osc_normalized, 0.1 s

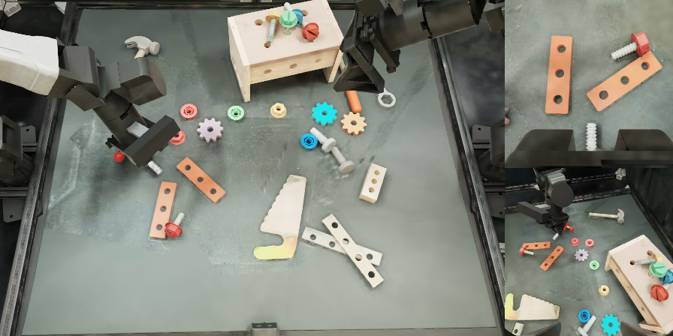R 74 -128 239, 17 73 -66, 98 -22 1, 74. L 21 220 18, -33 -34 -88, -74 67 1, 10. Camera -319 30 758, 40 -2 -92, -1 -100 2

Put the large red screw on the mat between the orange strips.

[0.000, 0.000, 0.000, 0.000, 0.000, 0.000, -0.99, -0.001, 0.001, -0.021, 0.025, 0.004, 0.002, 1.00]
